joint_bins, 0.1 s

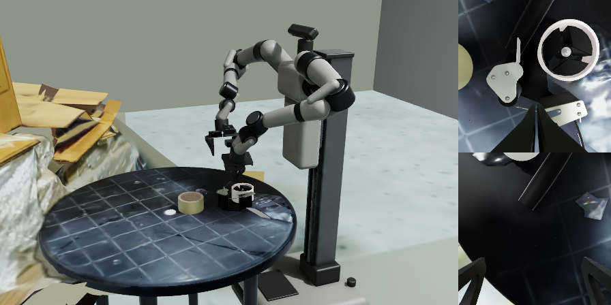R joints -45 70 -70 -144 14 53 -36, 286 -87 137, 3 32 -95, 100 -4 2, 89. L joints -45 76 -64 -131 7 28 -52, 328 149 127, -5 -35 -94, -99 10 1, 2. Camera 919 1697 827, -32 -88 -34, -94 34 0

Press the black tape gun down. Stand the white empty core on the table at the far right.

140 122 130 129 132 120 140 252 138 123 136 141 133 106 127 0
